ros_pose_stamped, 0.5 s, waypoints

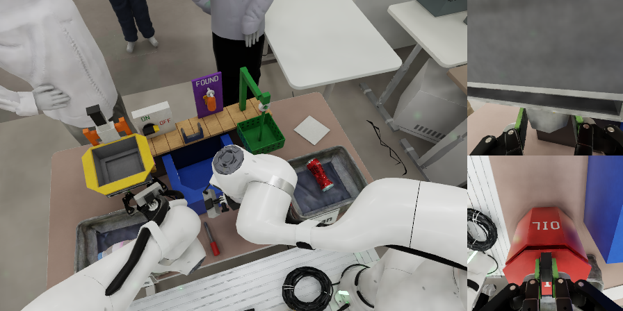R 324 -104 161, 0 -23 -97, 100 3 0, 15. L 511 243 168, 91 40 -4, 41 -91 0, 56. Camera 53 45 988, 48 -15 -86, -29 -96 0
right_pose: {position: {x: 0.3236, y: -0.1036, z: 0.1613}, orientation: {x: 0.693, y: 0.712, z: -0.081, w: 0.081}}
right_gripper: {position: 0.0152}
left_pose: {position: {x: 0.5115, y: 0.2429, z: 0.1683}, orientation: {x: -0.707, y: -0.151, z: -0.676, w: 0.142}}
left_gripper: {position: 0.0559}

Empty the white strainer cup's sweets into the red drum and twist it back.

right_pose: {position: {x: 0.3235, y: -0.1049, z: 0.1635}, orientation: {x: 0.694, y: 0.711, z: -0.076, w: 0.079}}
right_gripper: {position: 0.0317}
left_pose: {position: {x: 0.5113, y: 0.2431, z: 0.1823}, orientation: {x: -0.707, y: -0.151, z: -0.677, w: 0.142}}
left_gripper: {position: 0.0163}
